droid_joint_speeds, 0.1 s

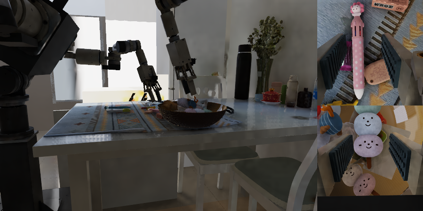R joints 46 83 134 52 -62 48 32, 549 -259 139, 34 3 -94, 9 -100 1, 37. L joints -31 97 0 -66 -80 60 -18, 483 21 71, 23 -44 -87, -84 -53 4, 35. Camera 273 -960 214, 22 96 -17, 98 -22 0

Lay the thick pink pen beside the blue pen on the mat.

[0.01, 0.00, 0.01, 0.00, 0.00, 0.02, -0.01, 0.52, 0.05, -0.02, 0.05, -0.10, 0.17, -0.09, -0.10, 0.55]
